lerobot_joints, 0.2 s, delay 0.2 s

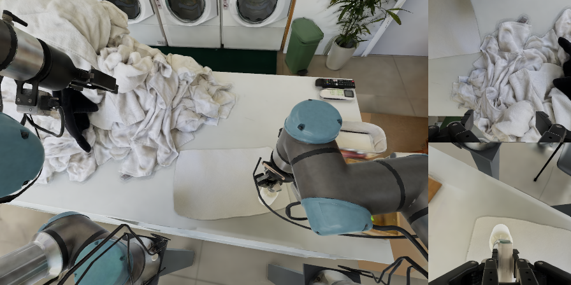R joints 104 -112 128 -106 -90 -11, 270 -98 197, 0 0 -100, -44 90 0, 21. L joints 73 -126 113 -104 -81 -15, 379 365 418, 47 1 -88, 0 100 1, 88. Camera 76 7 767, 46 14 -87, 15 -99 -7
{"right_j1.pos": 104.3, "right_j2.pos": -112.4, "right_j3.pos": 128.3, "right_j4.pos": -105.7, "right_j5.pos": -90.0, "right_j6.pos": -11.5, "right_grip.pos": 24, "left_j1.pos": 72.6, "left_j2.pos": -125.7, "left_j3.pos": 112.9, "left_j4.pos": -104.1, "left_j5.pos": -81.4, "left_j6.pos": -15.0, "left_grip.pos": 100}

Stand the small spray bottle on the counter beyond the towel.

{"right_j1.pos": 103.5, "right_j2.pos": -112.5, "right_j3.pos": 125.1, "right_j4.pos": -102.4, "right_j5.pos": -90.0, "right_j6.pos": -11.2, "right_grip.pos": 1, "left_j1.pos": 72.6, "left_j2.pos": -125.7, "left_j3.pos": 112.9, "left_j4.pos": -104.1, "left_j5.pos": -81.4, "left_j6.pos": -15.0, "left_grip.pos": 100}
